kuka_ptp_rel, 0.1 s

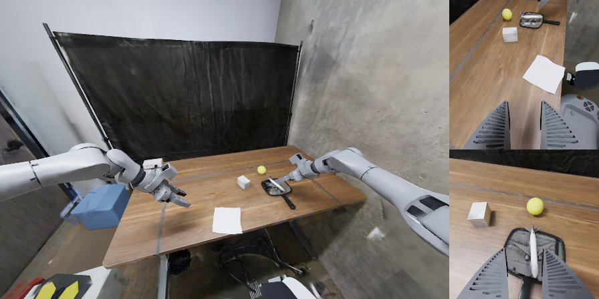R joints -9 -53 -38 -75 36 -47 33, 705 -330 118, 54 32 -78, 51 -86 0, 67. L joints 1 87 61 -122 -55 40 -33, 499 208 174, 29 -49 -82, -87 -50 -1, 60. Base. Camera 52 25 704, 87 0 -50, 0 -100 0

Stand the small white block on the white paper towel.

R: PTP_REL {A1 0.54, A2 2.61, A3 -0.48, A4 -0.21, A5 -0.06, A6 -1.32, A7 -2.11}
R: GRIP(88.7)
L: GRIP(62.1)
